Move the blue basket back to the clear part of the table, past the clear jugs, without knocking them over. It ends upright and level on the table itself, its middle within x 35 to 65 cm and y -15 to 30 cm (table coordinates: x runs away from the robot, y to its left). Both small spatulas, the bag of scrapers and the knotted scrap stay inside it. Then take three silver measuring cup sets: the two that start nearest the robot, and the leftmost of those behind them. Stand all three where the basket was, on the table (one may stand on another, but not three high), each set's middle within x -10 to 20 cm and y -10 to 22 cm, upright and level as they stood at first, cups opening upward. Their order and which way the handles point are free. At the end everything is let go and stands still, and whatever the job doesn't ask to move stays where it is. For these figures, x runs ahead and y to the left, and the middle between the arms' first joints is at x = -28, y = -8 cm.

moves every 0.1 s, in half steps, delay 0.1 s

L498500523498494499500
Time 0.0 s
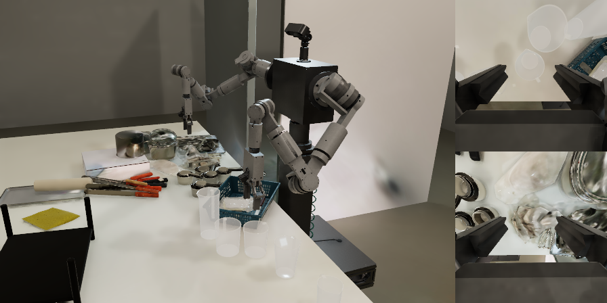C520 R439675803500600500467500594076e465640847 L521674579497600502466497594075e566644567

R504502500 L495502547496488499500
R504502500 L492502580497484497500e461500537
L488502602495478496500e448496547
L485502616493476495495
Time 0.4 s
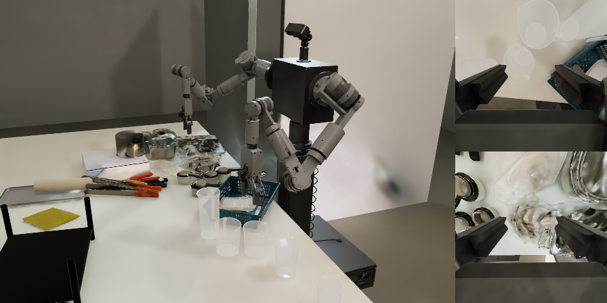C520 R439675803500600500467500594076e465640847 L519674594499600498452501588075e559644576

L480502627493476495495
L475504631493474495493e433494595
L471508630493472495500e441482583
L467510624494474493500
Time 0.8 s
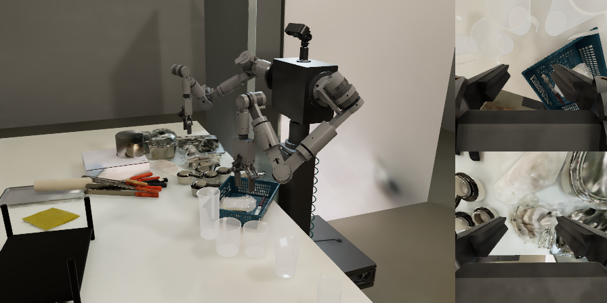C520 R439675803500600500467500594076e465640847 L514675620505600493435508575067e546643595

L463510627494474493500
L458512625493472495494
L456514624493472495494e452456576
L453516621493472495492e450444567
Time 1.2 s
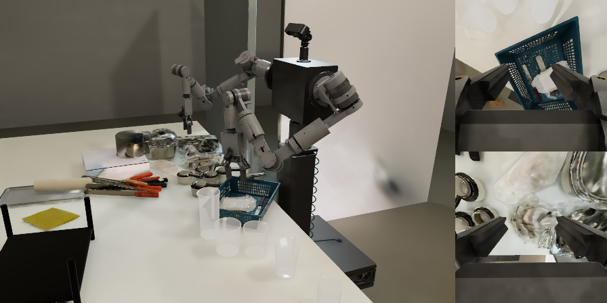C520 R439675803500600500467500594076e465640847 L506677647511599490421515559060e536637615

L448516617493472495500
L443520618493472495495
L444526616493472495500
L456548590494478498500e479446569
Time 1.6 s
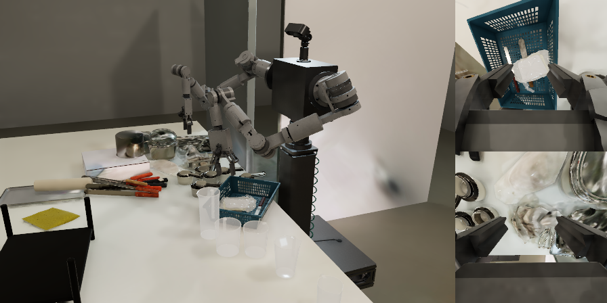C520 R439675803500600500467500594076e465640847 L495682670519598488411522540054e528627631

L468568563496486499500e490462545
L483566528498492499500
L494554511
L499530502
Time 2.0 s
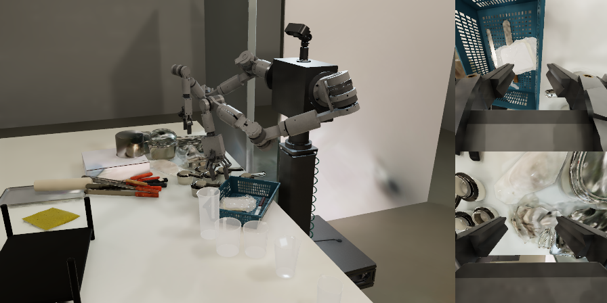C520 R439675803500600500467500594076e465640847 L490694678519597488408522533054e526621639

L500510500e497496497
hold
hold
hold
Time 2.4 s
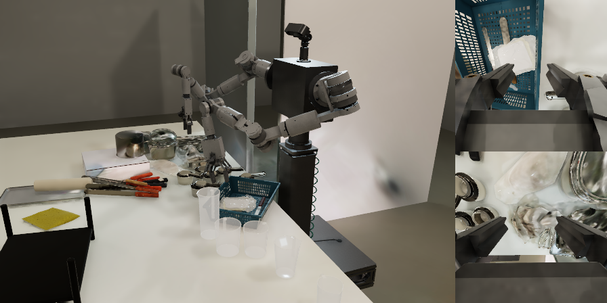C520 R439675803500600500467500594076e465640847 L490695679520597488408523533054e527621639

hold
L495520502
L489538502
L491546501498500499494
L498548499498500499494
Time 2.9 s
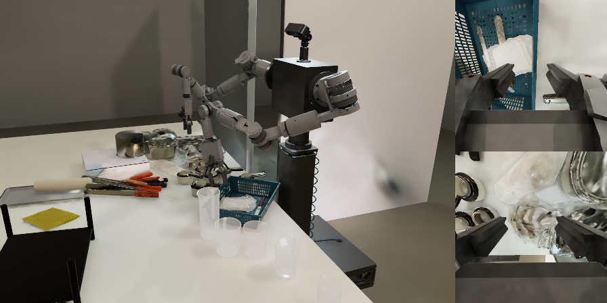C520 R439675803500600500467500594076e465640847 L488701679520597488408523532053e527621640

L501548498500500500494e500502494
L501546496e500502489
L501540496
L501538498
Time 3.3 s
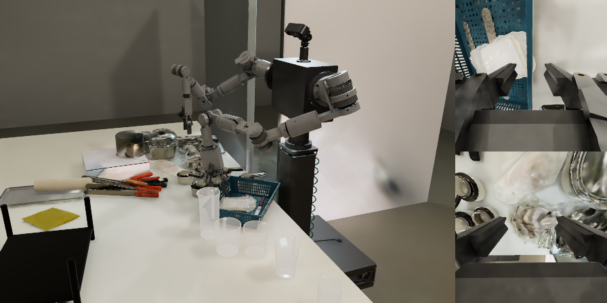C520 R439675803500600500467500594076e465640847 L488710678519597488408522532047e528622641

L501524496
L502508501
hold
hold
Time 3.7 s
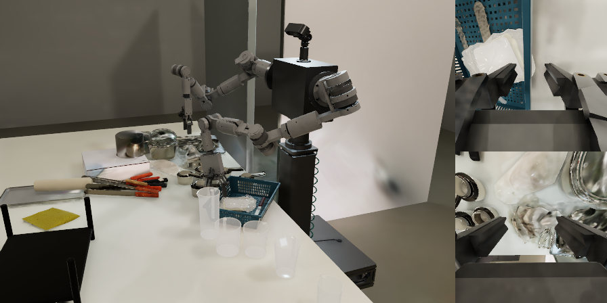C520 R439675803500600500467500594076e465640847 L489714678520597488408523532047e529623641

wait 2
L500500500500502500460
L500500500499500502460
L500500500499500502465
L500500500500500500485
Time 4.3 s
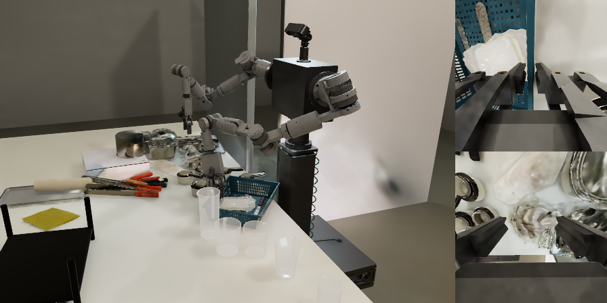C520 R439675803500600500467500594076e465640847 L489713679519597487408522534011e529624641

L500500500500500500490
L500500500500500500490
L500500500500500500490
L497478501
L496456505
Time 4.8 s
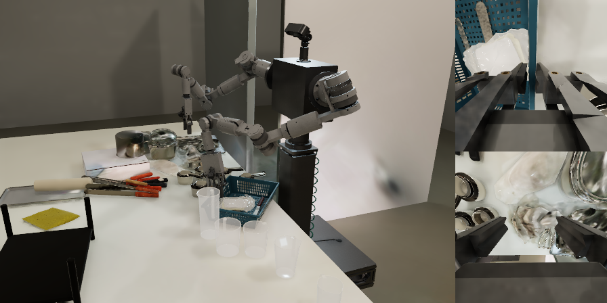C520 R439675803500600500467500594076e465640847 L489712678519597487408523533011e528622641

L495436509
L494426511
L495454507e483468494
L497486501e489482494
